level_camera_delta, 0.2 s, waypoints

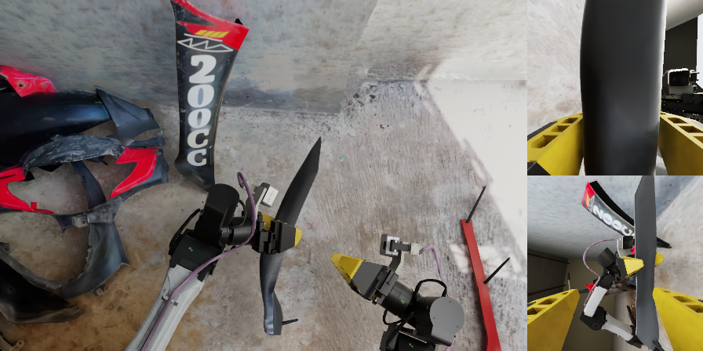R 180 733 21, -83 1 56, 8 99 10, 93. L 89 819 88, 93 37 7, 37 -87 -32, 73. Camera 1026, 5 97 24, 100 -5 0

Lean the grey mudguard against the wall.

R483498495499491502501 L510441514501506475459
